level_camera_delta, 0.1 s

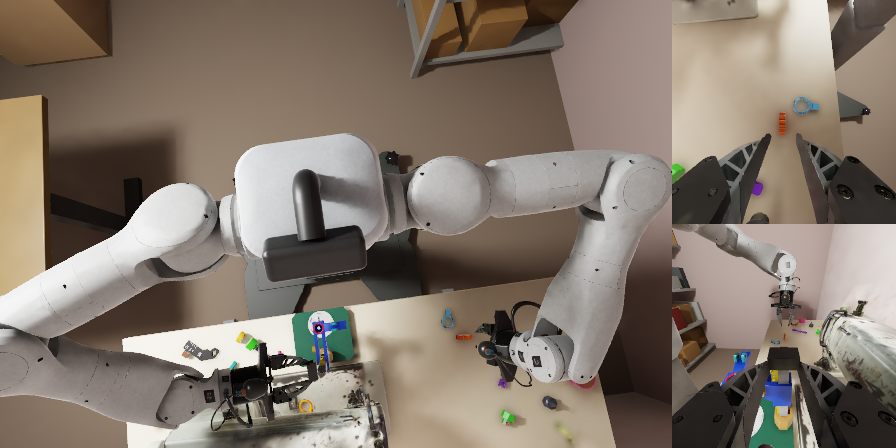R -51 854 -179, 96 26 14, 15 -3 -99, 33. L 345 968 -132, -22 98 -2, -5 1 100, 37. Camera 1047, 0 99 16, 100 0 0

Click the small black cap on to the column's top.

R501500500500500500467 L500500500500500500501
